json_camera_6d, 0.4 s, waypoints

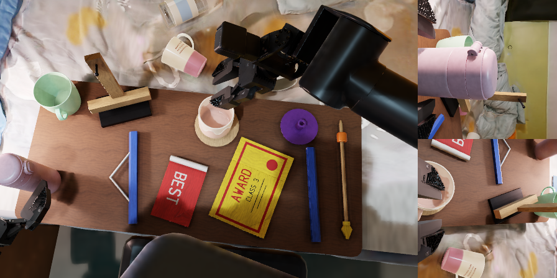R 16 -110 778, -57 17 80, 8 -96 26, 30. L -391 65 757, 36 -86 35, 93 35 -9, 82. Camera 925, 0 -26 -97
{"right": {"position": [0.016, -0.110, 0.778], "rotation": [-0.816, -0.214, -0.537, 0.083, -0.963, 0.258], "gripper": 0.030}, "left": {"position": [-0.391, 0.065, 0.757], "rotation": [0.042, -0.363, -0.931, 0.933, 0.348, -0.094], "gripper": 0.082}}

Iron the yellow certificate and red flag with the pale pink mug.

{"right": {"position": [0.015, -0.101, 0.808], "rotation": [-0.821, -0.204, -0.533, 0.073, -0.964, 0.257], "gripper": 0.030}, "left": {"position": [-0.391, 0.066, 0.758], "rotation": [0.042, -0.368, -0.929, 0.933, 0.347, -0.095], "gripper": 0.082}}
